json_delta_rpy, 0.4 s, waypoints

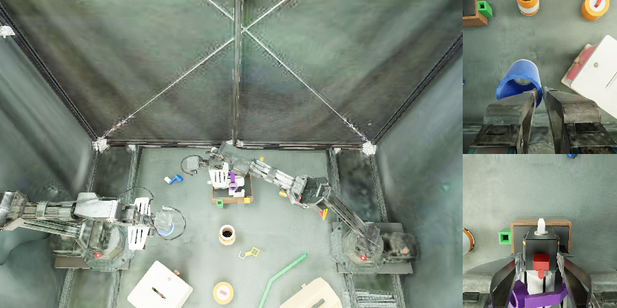R 221 63 146, -1 12 -99, 100 7 -1, 40. L 1 253 237, -1 -29 -96, -100 0 1, 4. Camera -229 12 1245, 45 0 -89, 2 -100 1

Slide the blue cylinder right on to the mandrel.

{"right": {"position": {"x": 0.9, "y": 4.2, "z": 33.6}, "rotation": {"roll": 9.0, "pitch": -12.3, "yaw": 4.9}, "grip": 0.50}, "left": {"position": {"x": 0.0, "y": -0.1, "z": 0.3}, "rotation": {"roll": 0.0, "pitch": 0.1, "yaw": 0.1}, "grip": 0.00}}
